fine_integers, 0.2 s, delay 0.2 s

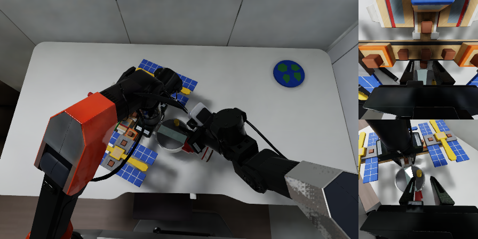R 355 14 132, 48 66 -58, 81 -59 0, 34. L 359 118 72, 0 6 -100, 92 -39 -2, 38. Camera 178 23 690, 32 2 -95, 8 -100 0
35506,1440,13222,-22010,-11201,-11420,3429,35920,11808,7230,-25758,-17082,-560,3843

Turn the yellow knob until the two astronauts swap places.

34886,2262,12488,-22220,-10894,-11502,3442,36161,12024,7415,-25719,-17080,-1063,51
